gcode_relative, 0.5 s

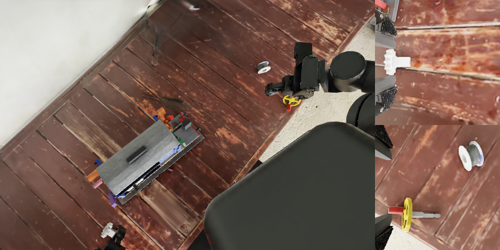R 144 -461 77, 6 -14 -99, -83 -56 3, 82. L 271 326 67, 28 2 -96, -9 100 0, 45. Camera 180 48 953, 18 -20 -96, -75 -66 0

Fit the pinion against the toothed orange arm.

T1 G91 G1 X-19.9 Y-17.8 Z-4.9 A-5.2 B10.8 C1.6 S82.1
T2 G91 G1 X0.0 Y0.0 Z0.0 A0.0 B0.0 C0.0 S45.5
